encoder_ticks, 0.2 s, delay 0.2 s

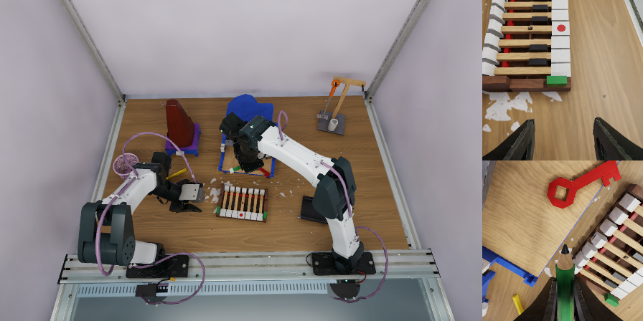R joints 47 119 112 -74 4 114, 305 8 152, 16 7 -98, -90 -39 -18, 11. L joints -5 81 44 -56 45 94, 189 169 87, -10 -70 -71, -99 14 1, 43. Camera -146 26 968, 50 0 -87, -1 -100 -1
2588,3398,3328,1203,2095,3341,11,1992,2975,2546,1414,2557,3117,43

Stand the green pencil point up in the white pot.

2571,3321,3228,1213,2265,3223,0,1992,2975,2546,1414,2557,3117,43
